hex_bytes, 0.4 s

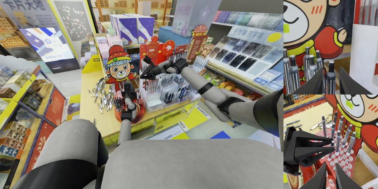R 6 345 515, -84 53 10, 13 1 99, 11. L -75 423 520, 4 -16 99, 100 0 -4, 19. Base. Camera 676, 1 71 71, 100 -2 0

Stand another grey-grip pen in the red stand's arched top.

800800800800800800E06A7F7087A481D7E180AC888008007FD
